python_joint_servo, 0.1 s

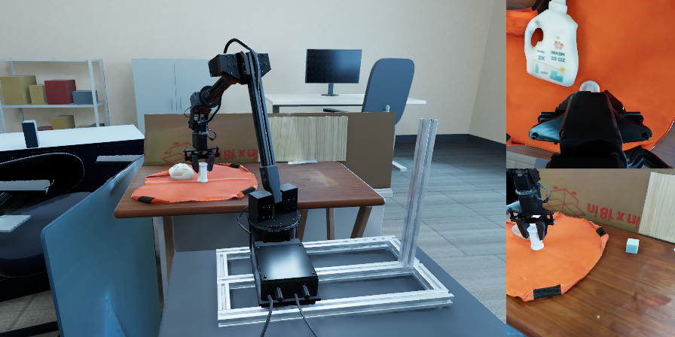R joints 26 17 9 4 64 3, 314 139 42, 1 0 -100, 34 -94 0, 28. Camera -575 108 316, 95 -11 -30, -12 -99 1
arm.servo_j([0.455, 0.302, 0.161, 0.069, 1.111, 0.053])
arm.gripper.move(0.028)

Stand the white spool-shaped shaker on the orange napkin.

arm.servo_j([0.457, 0.302, 0.161, 0.068, 1.111, 0.054])
arm.gripper.move(0.046)
